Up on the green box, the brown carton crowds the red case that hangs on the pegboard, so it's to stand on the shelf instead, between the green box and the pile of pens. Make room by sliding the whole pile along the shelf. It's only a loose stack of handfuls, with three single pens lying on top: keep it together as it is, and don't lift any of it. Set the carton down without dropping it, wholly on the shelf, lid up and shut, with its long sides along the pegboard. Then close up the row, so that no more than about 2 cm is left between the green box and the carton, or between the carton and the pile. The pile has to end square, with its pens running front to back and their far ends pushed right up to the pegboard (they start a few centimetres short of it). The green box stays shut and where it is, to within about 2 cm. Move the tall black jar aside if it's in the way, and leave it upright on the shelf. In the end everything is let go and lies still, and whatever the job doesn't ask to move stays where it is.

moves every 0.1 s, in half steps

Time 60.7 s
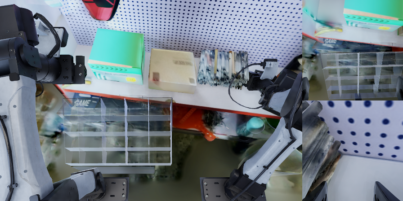C565 R605695371492545589599515502050 L439620327503587550600499496095

R451538487483492509500
R443538485485488511500
R427544484483484515500
R413548481481480519500
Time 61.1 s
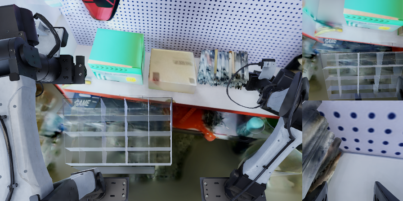C565 R604696371493546588599514500050 L439620327503587550600499496095

R401548482481478519500
R389548483481476519500
R379548481481476519500
R371548480481476521500
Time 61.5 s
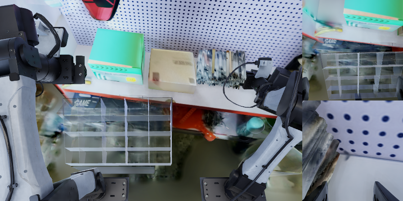C565 R601696373494546588599513500049 L439620327503587550600499496095

R382548475481476521500
R392546472481476523500
R428532472483480519500
R460518472487484515500
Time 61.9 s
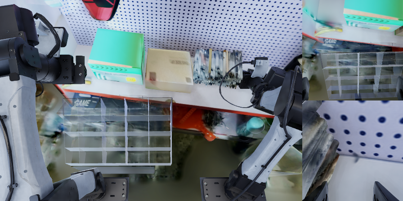C565 R598696374494546589599513500049 L439620327503587550600499496095

R486504475491488513500
R511490477494492508500
R517462457496496506500
R522436439498500504500
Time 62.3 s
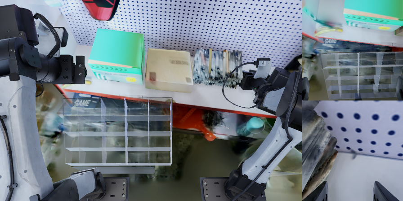C565 R601694371492546588599515501049 L439620327503587550600499496095

R509406409
R488392395
R463396384494496502500
R449404383488496503500
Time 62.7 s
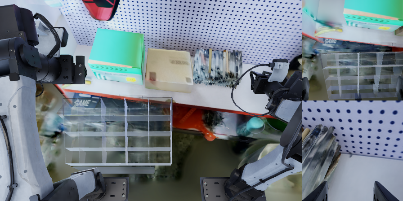C565 R602675357496543590599512498049 L439620327503587550600499496095

R429418386478502505500
R417428389468508508500
R409444389458516509500
R403456390451522511500
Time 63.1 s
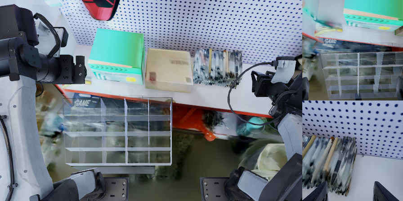C565 R590655344500547588600508496049 L439620327503587550600499496095

R411460389447528511500
R421452389446532507500
R455482411456528507500
R486516431464524506500
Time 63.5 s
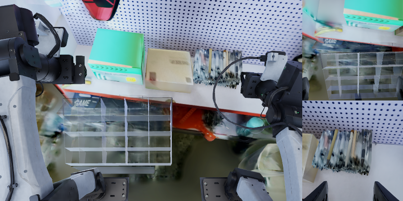C565 R576642334504559581599509489049 L439620327503587550600499496095

R511544449470520506500
R510536465478514505500
R505520476488508503500
R503512482492506502500
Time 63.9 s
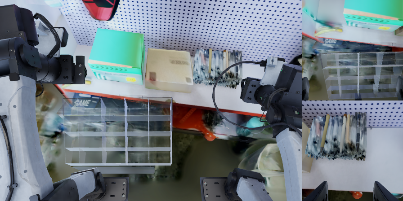C565 R577646330508566574598509482049 L439620327503587550600499496095

R501506486
R500502492
R500498496
hold
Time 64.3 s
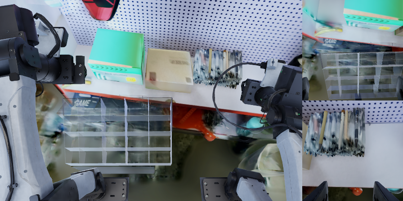C565 R577646328509568573598509480049 L439620327503587550600499496095

hold
hold
hold
hold
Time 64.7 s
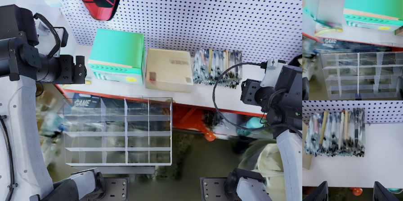C565 R577646328509568573598509480049 L439620327503587550600499496095

hold
hold
hold
hold
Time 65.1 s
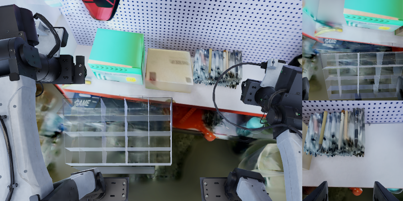C565 R577646328509568573598509480049 L439620327503587550600499496095

hold
hold
hold
hold
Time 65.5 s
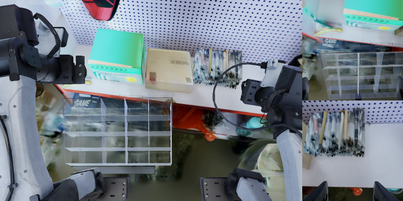C565 R577646328509568573598509480049 L439620327503587550600499496095

done
